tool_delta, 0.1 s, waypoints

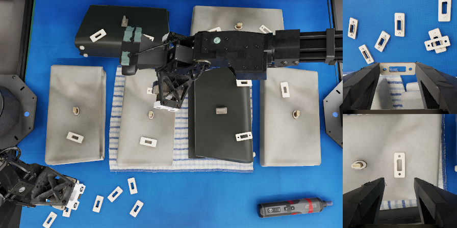R -34 640 211, -41 91 5, 11 0 99, 30. L -223 660 -32, 29 93 -24, -91 34 22, 36. Camera 778, -1 98 21, 100 1 0

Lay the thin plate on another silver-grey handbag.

R499487449502553497501 L431444449562504491489
